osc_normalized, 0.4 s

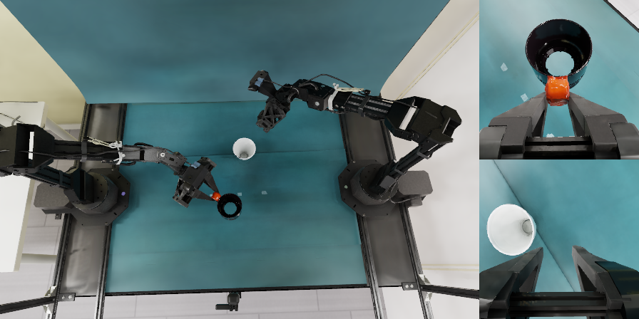R 214 -100 149, 3 42 -91, 83 -51 -21, 28. L -40 63 160, -42 -64 -64, -83 56 -2, 19. Camera -238 -7 1002, 35 -1 -94, -3 -100 0

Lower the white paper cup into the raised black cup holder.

[-0.110, 0.098, -0.046, 0.000, 0.000, 0.002, 0.17, 0.020, 0.025, 0.056, 0.000, 0.000, 0.000, 1.00]
